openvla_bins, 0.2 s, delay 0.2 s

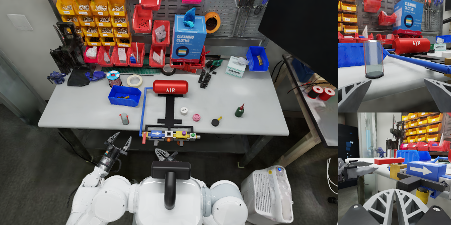R -68 210 1115, -69 -60 40, 72 -57 39, 0. L -258 134 1173, 42 -79 45, 91 37 -21, 70. Camera 1061, 1 -56 -83

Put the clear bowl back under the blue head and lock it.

128 128 128 128 128 128 0 122 118 132 122 120 118 233
